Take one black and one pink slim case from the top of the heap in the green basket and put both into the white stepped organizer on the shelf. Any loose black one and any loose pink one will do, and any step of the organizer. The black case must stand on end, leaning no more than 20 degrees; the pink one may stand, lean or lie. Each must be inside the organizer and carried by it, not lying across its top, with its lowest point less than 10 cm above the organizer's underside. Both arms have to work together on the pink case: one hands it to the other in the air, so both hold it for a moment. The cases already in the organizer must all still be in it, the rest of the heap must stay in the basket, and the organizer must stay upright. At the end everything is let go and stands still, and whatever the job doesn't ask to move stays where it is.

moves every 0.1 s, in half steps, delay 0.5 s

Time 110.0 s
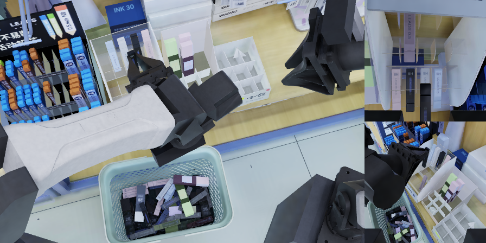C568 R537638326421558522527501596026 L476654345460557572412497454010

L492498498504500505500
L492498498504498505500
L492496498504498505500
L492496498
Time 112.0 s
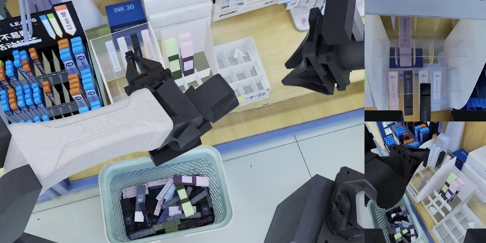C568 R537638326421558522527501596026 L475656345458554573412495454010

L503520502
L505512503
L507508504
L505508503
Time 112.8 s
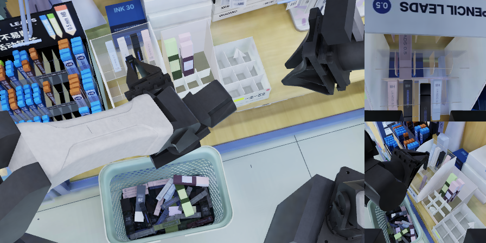C568 R537638326421558522527501596026 L475659345459553574412497453010

L500504500
hold
hold
hold
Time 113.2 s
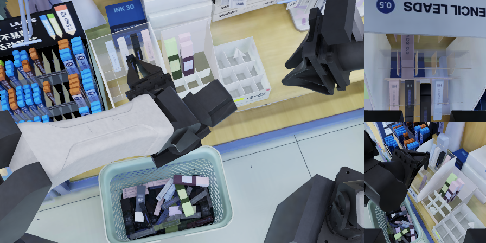C568 R537638326421558522527501596026 L475660346459553575411497454010

L500502500
L500504500
L500508500
L500510500
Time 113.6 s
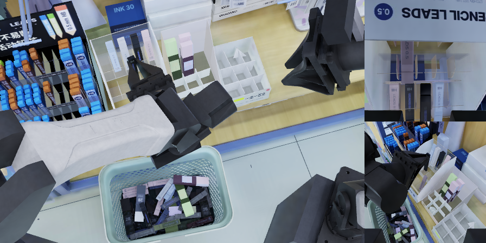C568 R537638326421558522527501596026 L476661346459553575411496454010

L500514500
L500516500
L501520498
L500522500
L502522501
L502520501
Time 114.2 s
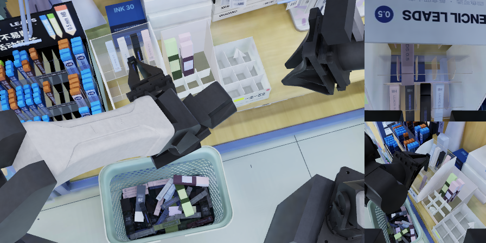C568 R537638326421558522527501596026 L476662346459553575411496454010

L502518501
L502518501
L502518501
L502516501
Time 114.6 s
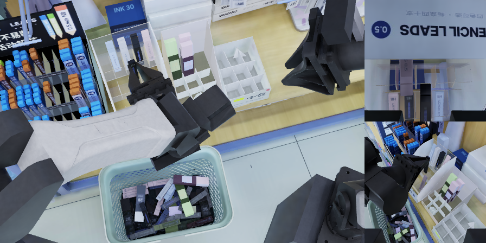C568 R537638326421558522527501596026 L475665345459553574411495454010

L503510499
L503504499
hold
hold
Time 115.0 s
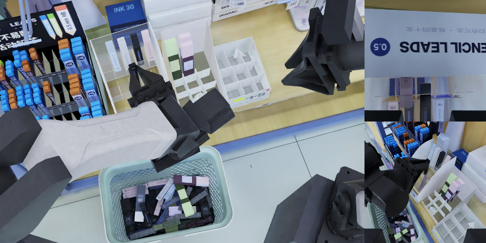C568 R537638326421558522527501596026 L475668345459553574411496454010

hold
L500500500500498500522
L500500500500498500522
L500500500500498500516
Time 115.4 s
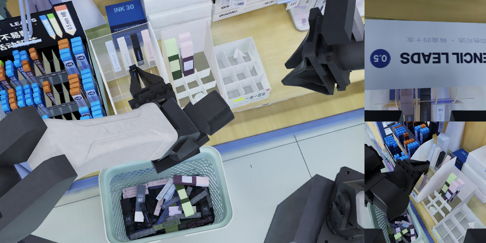C568 R537638326421558522527501596026 L475669345459553574411496454010

hold
L502494501
L502494501
L502494501
hold
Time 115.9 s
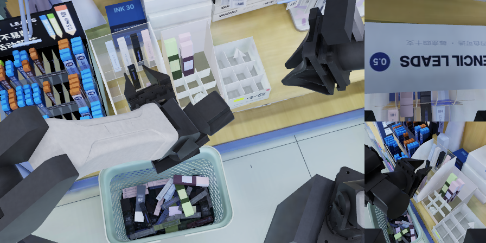C568 R537638326421558522527501596026 L475670345459553574411495454032

hold
L507490488
L514482476
L520470458
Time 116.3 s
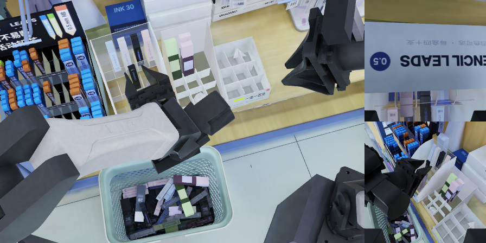C568 R537638326421558522527501596026 L475669345458553574412496453032

L525466445
L520466442
L508472454
L501474463
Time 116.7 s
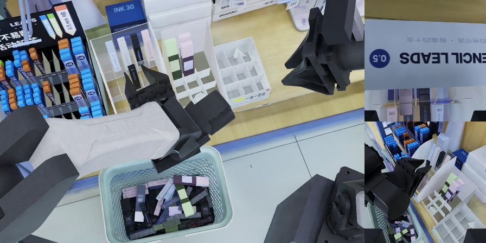C568 R537638326421558522527501596026 L476667344458553574412496453032

L498476468
L500476472
L503478474
L503480479
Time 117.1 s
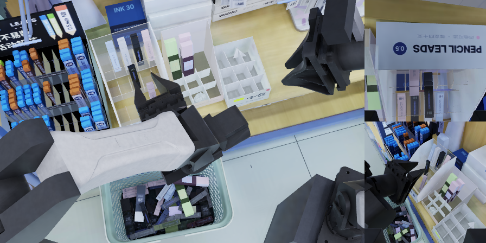C568 R537638326421558522527501596026 L481664337459553574411496454032

L504480481
L504482481
L505482480
L504486486
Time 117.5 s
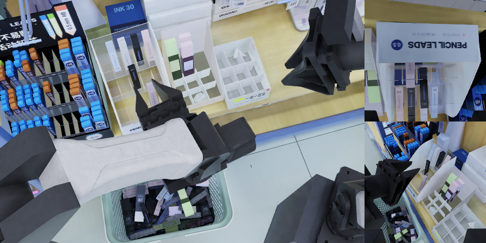C568 R537638326421558522527501596026 L481662333457552574412494453032

L502490489
L500492496
L500494496
L502494497
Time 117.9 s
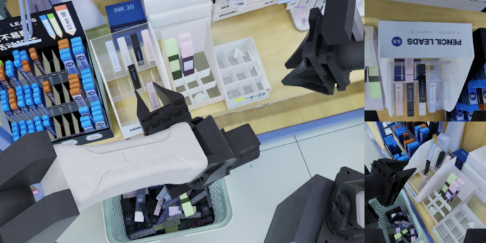C568 R537638326421558522527501596026 L482660331457552574412495453032

L502494497
L502494497
L502494497
L501494498
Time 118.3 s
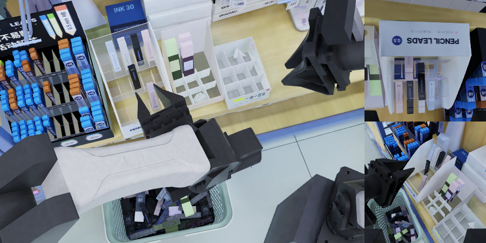C568 R537638326421558522527501596026 L482659330457552574412495452032

L500494500
L500494500
L500494500
L500496500
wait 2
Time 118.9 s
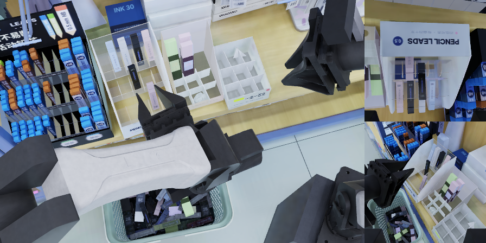C568 R537638326421558522527501596026 L482659330457552574412495453032

hold
hold
hold
hold
hold
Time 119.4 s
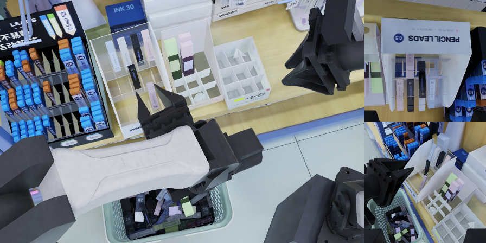C568 R537638326421558522527501596026 L482658330458552574412496453032

hold
hold
hold
hold
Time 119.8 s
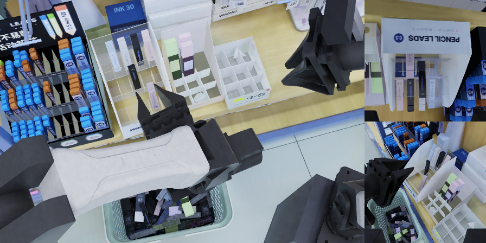C568 R537638326421558522527501596026 L482658330458552574412496453032

hold
hold
hold
hold
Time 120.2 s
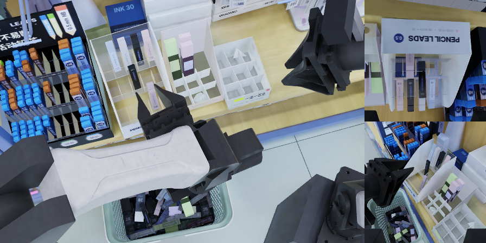C568 R537638326421558522527501596026 L482658330458552574412496453032

done
